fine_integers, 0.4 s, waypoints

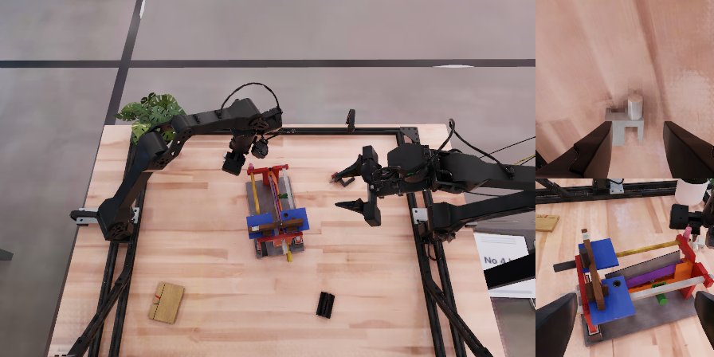R 27 -152 279, 7 85 -52, 100 -9 -1, 69. L 242 126 57, 7 25 -97, -96 28 0, 29. Camera -303 8 1029, 43 1 -90, 1 -100 -1
2679,-15220,27942,-16899,-15352,-9359,6857,24220,12553,5683,-17568,23388,2369,2927

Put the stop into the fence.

2658,-15208,27947,-16886,-15359,-9352,6804,24510,13719,1489,-17767,23170,2343,2946
